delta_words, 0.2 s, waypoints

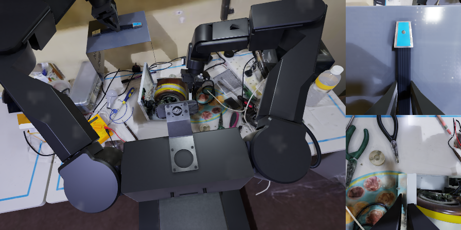R 17 570 453, -19 87 -46, -98 -20 3, 6. L -234 367 619, 23 97 5, 19 0 -98, 18. Base. Camera 697, -8 84 54, 100 9 0

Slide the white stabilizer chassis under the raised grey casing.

R up 3 away 11 tipleft 1 close 6 L right 0 tipaway 0 close 18 B500500500
